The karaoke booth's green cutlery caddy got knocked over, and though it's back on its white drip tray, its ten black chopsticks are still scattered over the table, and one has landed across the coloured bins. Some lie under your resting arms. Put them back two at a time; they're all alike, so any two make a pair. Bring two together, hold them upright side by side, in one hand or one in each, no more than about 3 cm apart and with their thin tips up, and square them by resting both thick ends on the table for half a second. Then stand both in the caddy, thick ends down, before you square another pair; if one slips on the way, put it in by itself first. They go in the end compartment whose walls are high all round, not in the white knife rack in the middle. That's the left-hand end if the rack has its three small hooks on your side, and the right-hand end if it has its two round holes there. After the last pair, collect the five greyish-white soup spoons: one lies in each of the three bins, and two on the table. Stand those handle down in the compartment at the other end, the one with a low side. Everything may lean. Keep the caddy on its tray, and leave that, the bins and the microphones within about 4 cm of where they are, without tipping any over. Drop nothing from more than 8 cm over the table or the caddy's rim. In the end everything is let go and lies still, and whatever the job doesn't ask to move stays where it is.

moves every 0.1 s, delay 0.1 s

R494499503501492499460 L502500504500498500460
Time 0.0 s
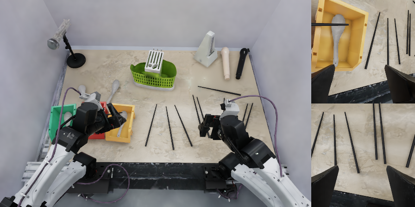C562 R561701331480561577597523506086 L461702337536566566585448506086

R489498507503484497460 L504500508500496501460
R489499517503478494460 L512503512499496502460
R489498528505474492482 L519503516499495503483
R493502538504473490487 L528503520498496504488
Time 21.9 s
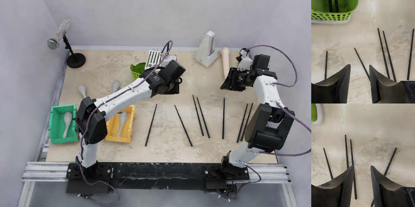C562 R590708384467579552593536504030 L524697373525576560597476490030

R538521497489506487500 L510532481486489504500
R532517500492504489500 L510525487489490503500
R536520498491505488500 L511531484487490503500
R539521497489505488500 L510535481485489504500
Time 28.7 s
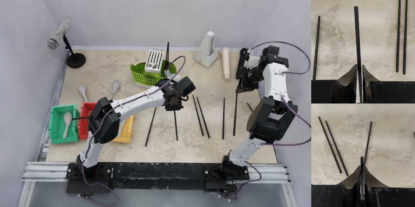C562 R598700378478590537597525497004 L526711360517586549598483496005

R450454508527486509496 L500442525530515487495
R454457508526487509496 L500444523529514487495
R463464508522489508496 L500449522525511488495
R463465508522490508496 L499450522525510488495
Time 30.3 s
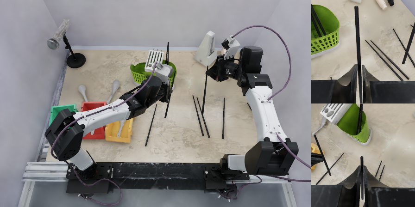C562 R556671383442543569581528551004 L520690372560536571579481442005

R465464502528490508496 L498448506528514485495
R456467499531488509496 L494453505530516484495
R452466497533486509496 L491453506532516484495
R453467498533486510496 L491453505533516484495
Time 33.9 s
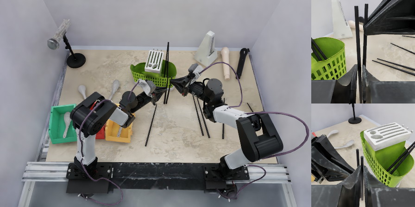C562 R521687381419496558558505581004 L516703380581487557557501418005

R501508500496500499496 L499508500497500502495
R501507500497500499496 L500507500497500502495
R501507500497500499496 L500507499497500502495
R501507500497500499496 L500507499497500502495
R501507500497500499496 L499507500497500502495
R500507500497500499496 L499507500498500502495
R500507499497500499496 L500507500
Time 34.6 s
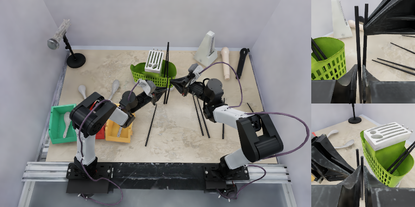C562 R521687381419496558558505581004 L516703380581487557557500418005

R500507499497500499496 L500507499
R500507500497500499496 L500507499
R500507500497500499496 L500507499
R500507500497500499496 L500507499
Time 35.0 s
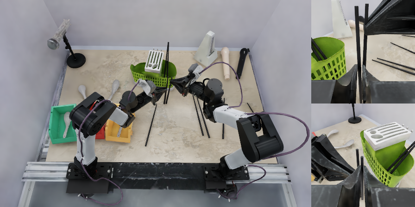C562 R521687381419496558558505581004 L516703380581487557557500418005

R500504499495500499496 L500505500496499502495
R501502499493500498496 L499503500495499503495
R501488499492500498496 L498491501494498504495
R501474500491499498496 L498479501494498504495
R500453501493499499496 L498459503495497503495
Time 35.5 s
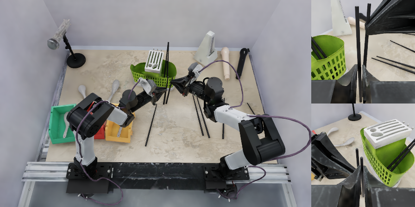C562 R521687381419503559559509580004 L515703380582495557557499418005

R500432502497499501496 L498440505497497500495
R500410506503499503496 L500421510501496497495
R500410508511499506496 L502421513507496493495
R499419507516499508496 L504421515513496488495
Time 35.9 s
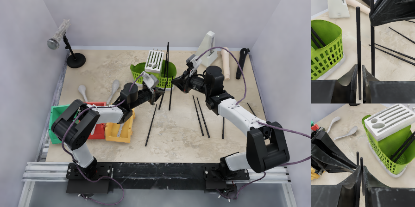C562 R522680381420519557560520577004 L513701378581516557558492419005

R499438504517499508496 L505428514516496486495
R498421507517498508496 L505410516517496485495
R497416510520498509496 L507404518519496483495
R497413511523498510496 L508400518522496482495
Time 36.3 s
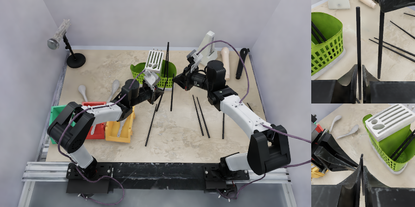C562 R523678381420524556560524576004 L513702378579524556560490420005

R497427509523499510496 L507404517523497481495
R497438506521499509496 L507413515522497481495
R497437507522499509496 L508415515522497481495
R496435508523499510496 L508412516523497480495
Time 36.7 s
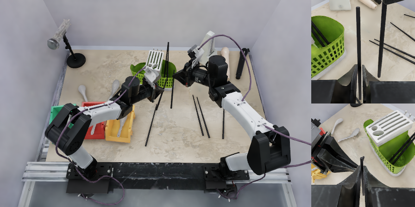C562 R523676381420523555560524576004 L513700378579523557560491421005

R496436508523499510496 L508415515523498481495
R497440508522499509496 L507425512521499482495
R498427511519499507496 L506421512517498485495
R498418515515499506496 L505419513513497489495
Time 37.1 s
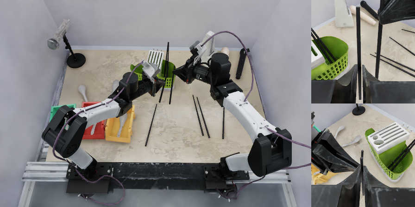C562 R522664382419514556558520579004 L514685381579510560561493421005

R499415522512499504496 L504413516510497491495
R499431527506499503496 L503414515508497493495
R500463541498499500496 L503433522504497496495
R501485552493499499496 L504452531501496498495
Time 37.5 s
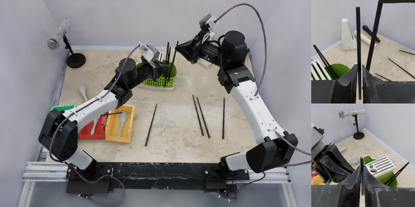C562 R523633387417501556556511582004 L516656386578497563563496422005

R502500557494500499496 L506476540499496500495
R503508556496500499496 L508498549497495501495
R502510548 L507514550496496502495
R501511547502500501496 L507518551497496501495
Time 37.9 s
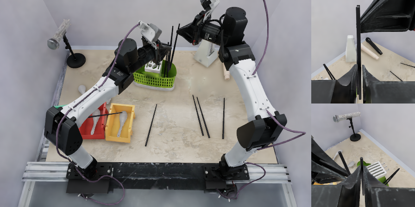C562 R525631404418506557557516581004 L518647398575499566566494425005

R501514548505500501496 L507512552501496498495
R500514540505500501496 L506505543504496497495
R500519539507501502496 L507512540505497497495
R500522535509501503496 L508519538505496497495
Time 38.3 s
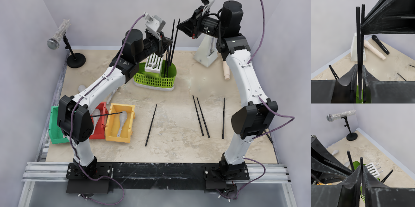C562 R525637413418508557557518580004 L520651407573501568568493427005

R500529529509501503496 L508526535506496498495
R499543525507501503496 L506532532506496499495
R499539521505501502496 L503522524507497498495
R499540517504501502496 L502522517508497499495
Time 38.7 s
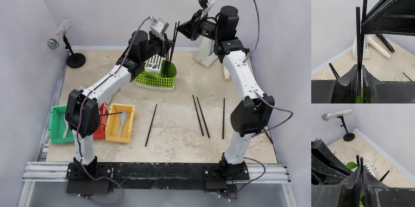C562 R526647417418506557557519580004 L522660413572505569570492429005

R498537514505500503496 L502528512507497500495
R498537512505500503496 L503534511506497501495
R499542511503501502496 L505542509505498502495
R500541510503501502496 L506546509505498503495
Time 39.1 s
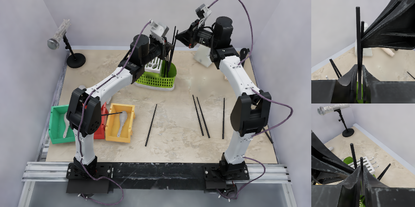C562 R526657418418506557557522580004 L521667414570507571572493431005

R500534510503501501496 L506538507505499502495
R500537510502501501496 L508537506505499502495
R500538510502501501496 L508535504505500502495
R500540509501501501496 L508534504505500502495
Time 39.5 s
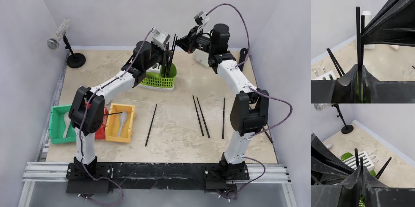C562 R526665418418507557557524579004 L522677414569511572573494432005

R500542509500501501496 L508537503503501502495
R500536508 L507532504504500501495
R500529506501500500496 L506525504504500500495
R500520506 L505517504506500500495
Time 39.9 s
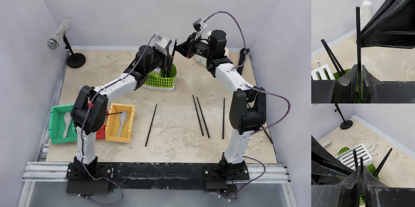C562 R526674419418510557557528577004 L523684414568515572573494432005

R500514506504500500496 L505511505506501499495
R499513506504500500517 L504510505507501499516
R499513506504501500517 L504511505506501499516
R499509505504500500516 L504507504506501499515
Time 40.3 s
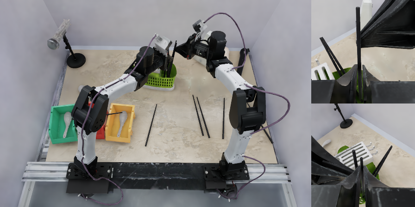C562 R526675419418510556557528577019 L523684414568515572573495432019

R499505505503500500500 L504504504505501499500
R502501501 L501499501505501499500
R505496498502499500500 L499492498505501499500
R514488491 L492484491504501499500
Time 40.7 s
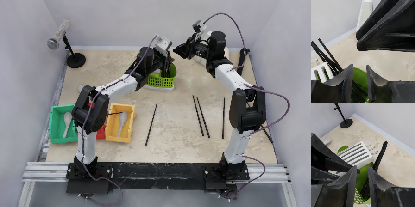C562 R526675419418510556556528578020 L523685414568515572573495432020

R522479484501498499500 L485476484504501499500
R531479477499499496508 L478470477502499500508
R535482471497500493508 L475461474501498500508
R526490475499499493506 L481465480502498500506
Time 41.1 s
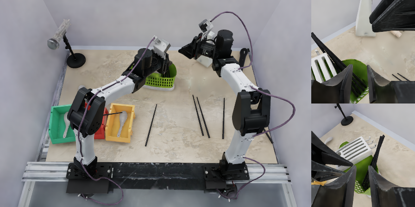C562 R535671415418514556557532575028 L519683408567520571573495432028

R525506477496500490500 L483481481498497502500
R526520479494500488500 L484500481493495505500
R529526479492501487500 L484513479489495506500
R534525479493502486500 L484513476488494507500
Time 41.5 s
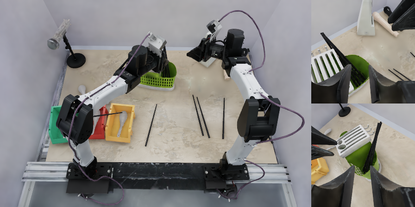C562 R544674408421526556561533571028 L513678402564526572576495435028

R535522478494502485500 L487509473489494506500
R534520479495501485500 L488505474490494505500
R536520481495502484500 L490506475490493504500
R538520483495502483500 L490508476489493504500
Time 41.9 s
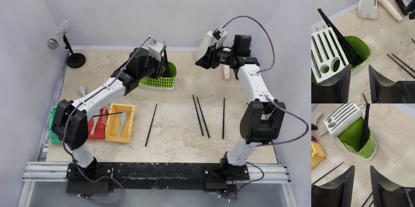C562 R555682402426541554567535565028 L510681394558540571579493439028

R537517485496502483500 L491509478490493503500
R538517486496502483500 L492509479490493503500
R540519487496502482500 L493507480491493503500
R538519488496502483500 L494506482492493502500
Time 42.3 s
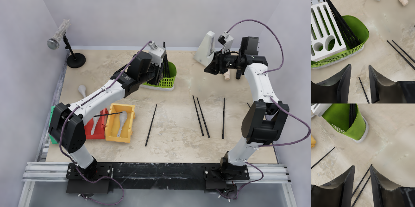C562 R566687396435555552574531560028 L507687386551554567583491445028

R540521489495502483500 L495507482492493502500
R541523489494502482500 L495507483492493501500
R539524491494501483500 L496506485493493501500
R541528492492502483500 L497508485493493501500
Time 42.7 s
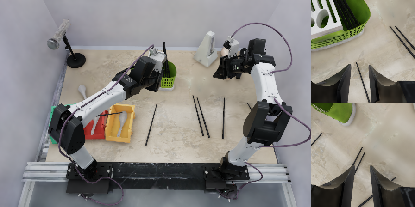C562 R577692392445567550580525554028 L505693379543565563586491450028

R542531492491502483500 L497511485492493501500
R541530492491502484500 L499511487493494501500
R542530492491502484500 L498515487492494501500
R543529492492502484500 L499520487491494502500
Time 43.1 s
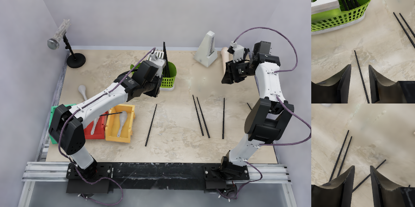C562 R588699388456578544585520548028 L504697373537573557589490455028

R541528493492502484500 L500522488491494502500
R542529492491502484500 L500527488490494504500
R543531491490502484500 L500533488489494505500
R540530491491502485500 L500535490489494505500
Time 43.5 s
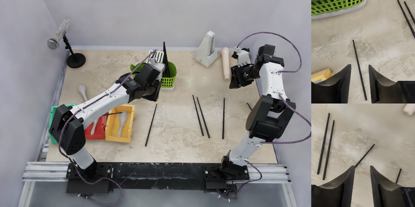C562 R599706384468587538589514543028 L502702368532580551591489460028

R542530491490502485500 L500535490489494505500
R543530489490502484500 L500535490489494505500
R540531489489502485500 L500533490489494505500
R542533487489502485500 L500535490489494505500
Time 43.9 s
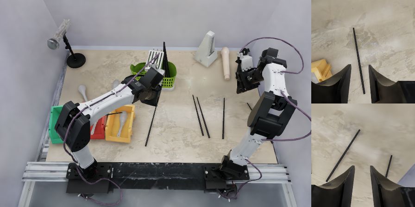C562 R610712381481593531593507537028 L501711363525587542593490466028

R542534486488502485500 L501536491488494505500
R540533486489501486500 L502533492489495504500
R540537486488501486500 L502535493488495505500
R539539486487501487500 L504535493488496504500
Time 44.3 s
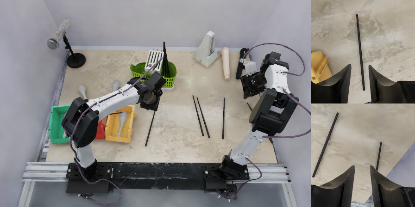C562 R621719377492597522595500533028 L499720360515593533596495471028

R536538487488501488500 L506531495490496503500
R529538489489500491500 L506530496491497503500
R523534492491500493500 L507527498493497502500
R517532495492499494500 L508525500494498501500
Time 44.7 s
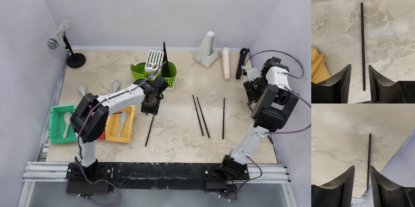C562 R629727373499599511595497530028 L498729358508597524597498475028

R514529496493498495500 L508523500495499501500
R512526497494498496500 L508520501495499500500
R511519498496498497500 L508514501497499499500
R509517499497498497500 L508512502
